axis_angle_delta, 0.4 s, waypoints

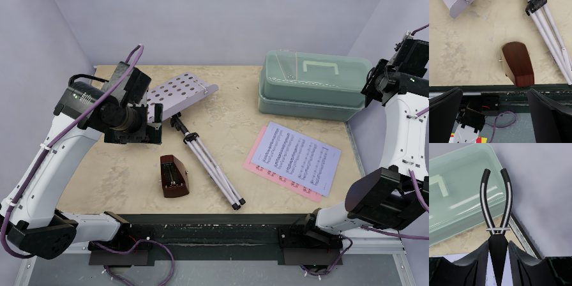R 376 -480 282, 68 -40 -62, -50 -86 0, 29. L 219 202 278, 43 -1 -90, -4 -100 0, 87. Camera -110 11 854, 48 -1 -88, -1 -100 1

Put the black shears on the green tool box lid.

right position: 8.6 -0.9 0.8; rotation: 0.05 -0.02 1.00 7.5; gripper: 0.0
left position: 0.0 0.0 0.0; rotation: -0.41 -0.64 0.65 0.1; gripper: 8.7
